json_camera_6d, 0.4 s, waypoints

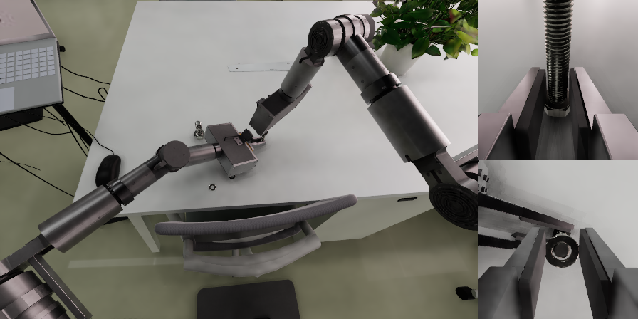R 74 -90 631, -22 36 90, 69 -59 41, 18. L 66 -56 677, 80 -20 57, 50 75 -44, 11. Camera 560, 5 -53 -85
{"right": {"position": [0.074, -0.090, 0.631], "rotation": [-0.687, -0.717, 0.121, 0.692, -0.594, 0.409], "gripper": 0.018}, "left": {"position": [0.066, -0.056, 0.677], "rotation": [0.337, -0.634, -0.696, 0.503, 0.746, -0.436], "gripper": 0.011}}

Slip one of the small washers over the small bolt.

{"right": {"position": [0.074, -0.088, 0.633], "rotation": [-0.700, -0.707, 0.102, 0.675, -0.609, 0.417], "gripper": 0.015}, "left": {"position": [0.066, -0.056, 0.676], "rotation": [0.335, -0.632, -0.699, 0.500, 0.748, -0.437], "gripper": 0.002}}
